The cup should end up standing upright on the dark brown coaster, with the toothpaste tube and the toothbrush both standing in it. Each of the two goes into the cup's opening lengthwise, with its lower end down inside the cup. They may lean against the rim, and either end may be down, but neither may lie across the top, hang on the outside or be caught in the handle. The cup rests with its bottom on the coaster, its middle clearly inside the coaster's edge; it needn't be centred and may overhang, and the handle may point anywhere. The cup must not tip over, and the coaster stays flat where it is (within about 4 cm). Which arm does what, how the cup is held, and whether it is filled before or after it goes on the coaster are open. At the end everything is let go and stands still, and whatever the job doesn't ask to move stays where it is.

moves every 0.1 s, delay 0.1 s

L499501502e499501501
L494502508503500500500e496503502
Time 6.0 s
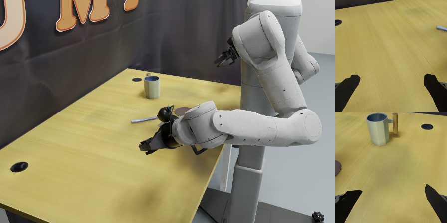C528 R561637628419558497500506600082e644617559 L482634445442560556570500572083e590617437

L488504517506500501500e492506505
L482506526510500501500e488509508
L477507535512501500500e483512511
L472507545514502500500e478514514
L468506555516502500500e475515517
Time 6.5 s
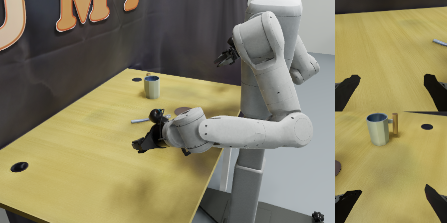C528 R561637628419558497500506600082e644617559 L474637457442551564570491571082e585620441

L467505565517503499500e472515519
L467503575517505498500e468514521
L468499585517506498500e465513524
L470495594516508497500e462511526
L475492602514510496500e459508527
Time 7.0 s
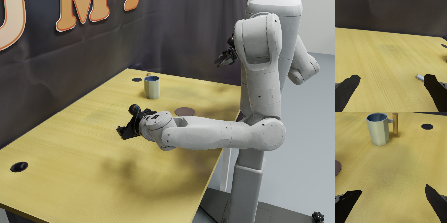C528 R561637628419558497500506600082e644617559 L458640492448533579573469561082e570627451

L481488607511511496500e457505528
L490485611509513496500e457501530
L499482613506514496500e456498531
L507482611502515497500e456494531
L515483606498516499500e456490530
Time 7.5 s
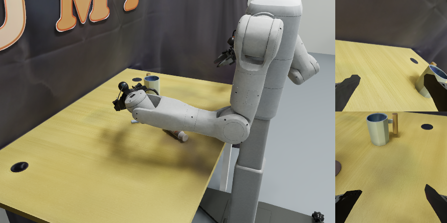C528 R561637628419558497500506600082e644617559 L453635551471524593581454537082e548627466

L521486598494515500500e457486529
L525490589491514502500e460483528
L528495579489513505500e463480527
L527501567487512506500e465478526
L524506555485511508500e468477524
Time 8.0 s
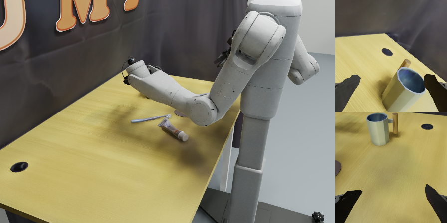C528 R561637628419558497500506600082e644617559 L465634593491540591589462525082e529620479

L518509543484509510500e471476522
L513511533485507510500e474476519
L507512524485505511500e477476517
L500512515485503512500e481478515
L496509510487502511500e484480513
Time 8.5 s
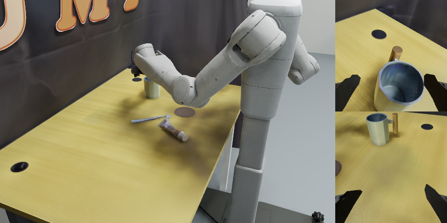C528 R561637628419558497500506600082e644617559 L471641608491562578596485523082e517609488

L493508506489502509500e487482511
L492506502491501508500e490485508
L492504501494500507500e493489505
L496502501497501504500e496494503
L498501500e498497501
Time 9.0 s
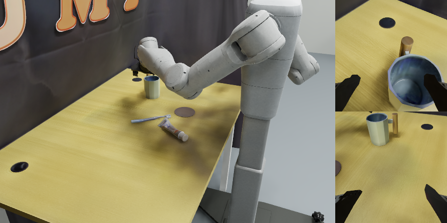C528 R561637628419558497500506600082e644617559 L468644610485570569597499523082e512603492

hold
hold
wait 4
L498508505500497500500e504500507
L496522515500493500500e511501520
L501527519499493499500e514501524
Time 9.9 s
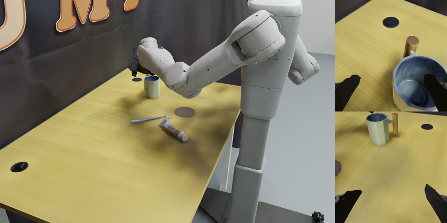C528 R561637628419558497500506600082e644617559 L466646611481570569597501526082e512602493

L506517512499497499500e509500514
L504504504
hold
hold
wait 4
L501506500500500500460
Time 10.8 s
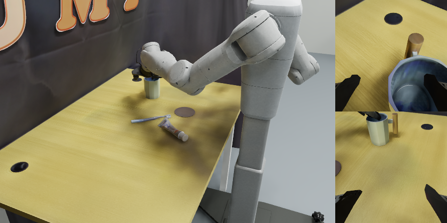C528 R561637628419558497500506600082e644617559 L467652615479571567595500530082e515602498

L501512500500500500460
L500510499500500499460
L501504500500500499460
L500500501500500500462
L500499501500500500477
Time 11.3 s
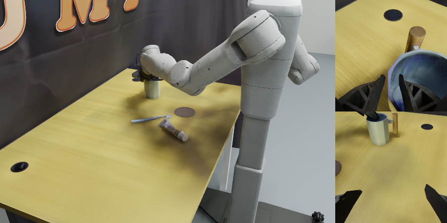C528 R561637628419558497500506600082e644617559 L467655614479571568595500530015e516602499

L500500501500500500493
L500500500500500500493
L500492500500500500493
L500484500
L499463501
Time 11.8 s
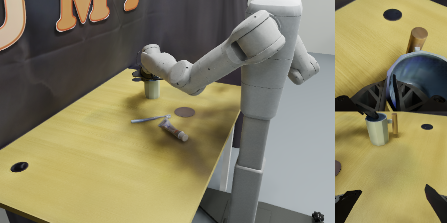C528 R561637628419558497500506600082e644617559 L468653614479572567595500530008e515602498

L498447502
L497460504
L498483503e493493498
Le495496497
L498497500
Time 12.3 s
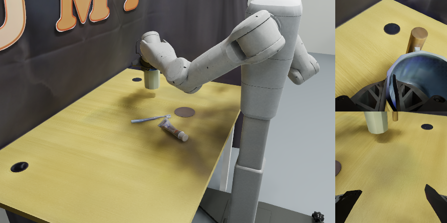C528 R561637628419558497500506600082e644617559 L468640614480571567595499530008e513600498

L499496501
L500497501
L500497501
hold
hold
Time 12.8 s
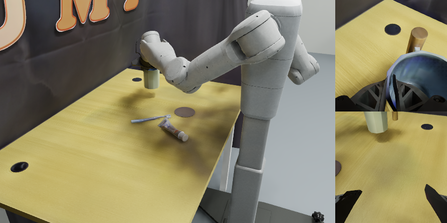C528 R561637628419558497500506600082e644617559 L467640615479571567595500530008e512599497

hold
hold
L502497501501502502493e498499497
L508491500503509505493e491497487
L519487496504518507493e482492474
L533491485504526509493e475487462
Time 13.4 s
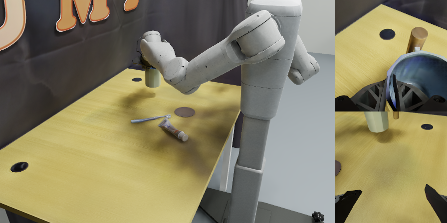C528 R561637628419558497500506600082e644617559 L471637615483567572598503520008e510598493

L550504468501533508493e474483452
L563522447496536504493e476480448
L567532431493535500493e481478448
L563534423491531497493e486479452
L550529429491523495493e492483461
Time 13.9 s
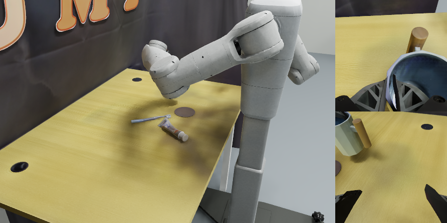C528 R561637628419558497500506600082e644617559 L502643594524568569592507461008e499590471

L530517452494514496493e496489475
L511507479497505499493e498495489
L501501495
hold
hold
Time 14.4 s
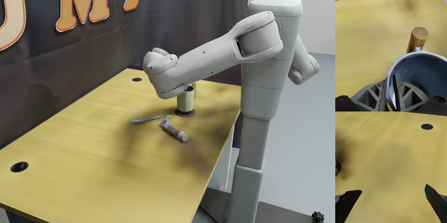C528 R561637628419558497500506600082e644617559 L513649578538571559584500445008e497586462

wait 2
L500505500e501502501
L500514500e502505502
L500517500e503507503
L501511500e502505502
L501503501
hold
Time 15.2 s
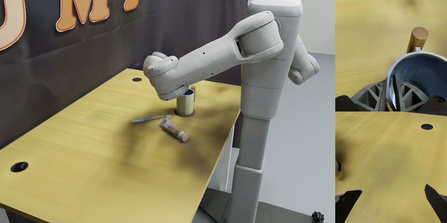C528 R561637628419558497500506600082e644617559 L513653578538571559584500446008e498587462

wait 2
L500501500501500500540
L500500500501500500540
L499495498500500500540
L498489497500500500540
L497478497500500500532
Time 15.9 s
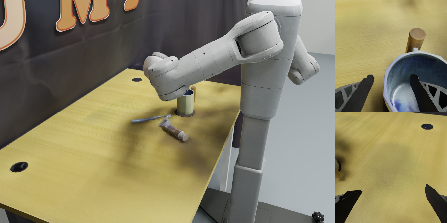C528 R561637628419558497500506600082e644617559 L513652578538571559584500446057e498587462

L496472496500500500518
L496468496501500500505
L495468495
L497480496
L498492499
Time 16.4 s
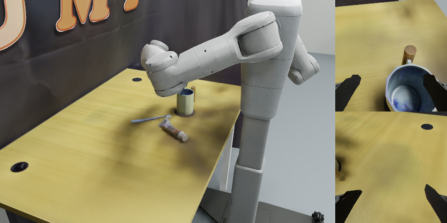C528 R561637628419558497500506600082e644617559 L511639576539571559584500446081e496582459

hold
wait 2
L504500501500502501500e499498502
L514501504500507505500e497494509
L528501508501515511500e494488517
L541502509503523516500e492481526
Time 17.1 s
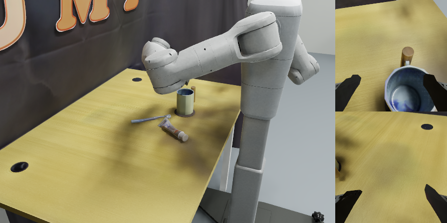C528 R561637628419558497500506600082e644617559 L514639576539573557580504440081e495579461

L548506505503529521500e492473532
L551512497502534524500e493466537
L550518487500539526500e496460542
L542526473498542528500e500454543
L529532458496544529500e506450543
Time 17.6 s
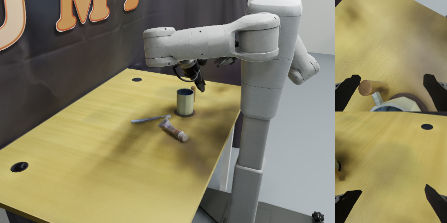C528 R561637628419558497500506600082e644617559 L540647573533588534520529406081e493562479

L511535445493544529500e511447540
L491534435490542528500e517447538
L473529429486540526500e522448535
L457521426484536525500e526452531
L447511429483531522500e527457526
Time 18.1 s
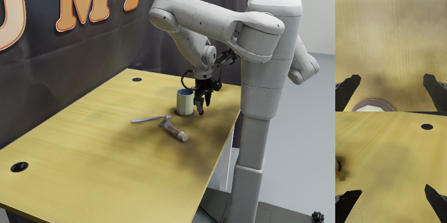C528 R561637628419558497500506600082e644617559 L535663540502600502443502418081e500539497

L445502434483525519500e527463521
L449495446485519516500e524471517
L460491458488513512500e519479512
L475493475493507507500e512487507
L490496490497503503500e506494503
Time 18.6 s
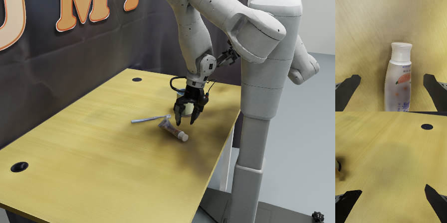C528 R561637628419558497500506600082e644617559 L515662517477596483425471441081e510526505

L498499498
hold
hold
hold
L499504499500501500478
L497507498500502500478
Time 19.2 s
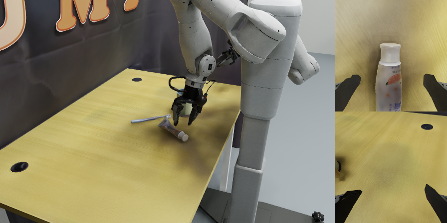C528 R561637628419558497500506600082e644617559 L513662515475595482424469443077e511525505

L497509497500501500487
L497508498
L498508499500501499500e492510496
L498508499e491510495
L499507499
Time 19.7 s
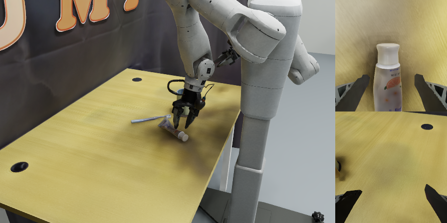C528 R561637628419558497500506600082e644617559 L512665514475595482423469445060e510528506

L499506499
L498505499
L498505499
L498505500500501500500
L499505500
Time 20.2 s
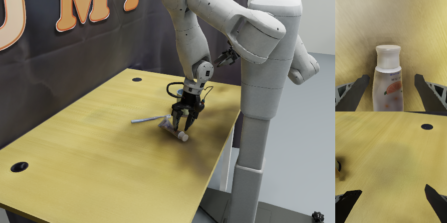C528 R561637628419558497500506600082e644617559 L511668514475595482422469445060e508531505

L499505499e495507497
L499503500e494506495
L500503500
L500504501
L499504500
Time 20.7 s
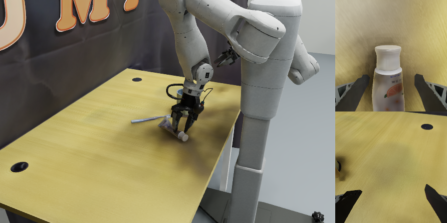C528 R561637628419558497500506600082e644617559 L511670514475595482422469446060e506533505

L499504499
L499505499
L499505500
L499504500
L499503500
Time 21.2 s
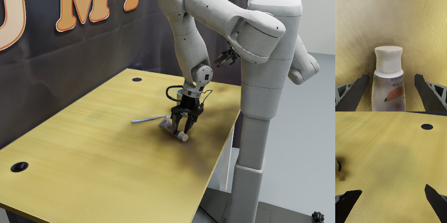C528 R561637628419558497500506600082e644617559 L510671513475595482422469445060e506535505

L500502500
hold
hold
hold
L500500501500500500460
L499500500500500500460
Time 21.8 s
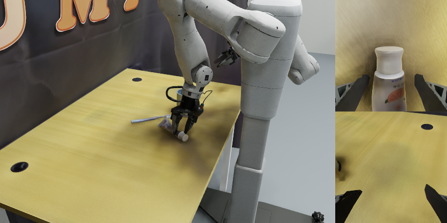C528 R561637628419558497500506600082e644617559 L510672513475595482422469445053e506535505

L500500500500500500460
L500500500500500500471
L500500500500500500474
L500500500500500500474
L500493500500500500474
